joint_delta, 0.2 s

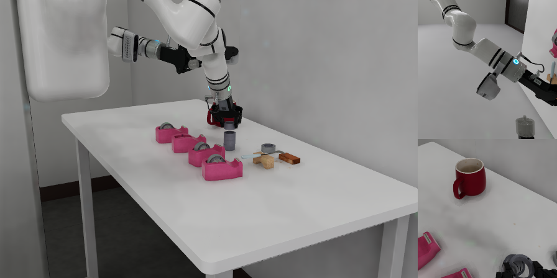R joints 50 96 37 75 50 -31 -162, 444 -4 89, 43 47 -77, 74 -68 0, 34. L joints -12 -82 -61 -78 26 -47 203, 391 95 250, 48 -86 -17, -8 15 -99, 3. Camera -184 -1149 440, 42 86 -29, 90 -44 0

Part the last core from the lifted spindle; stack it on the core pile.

R520530491443519522480497 L500500500500500500500497
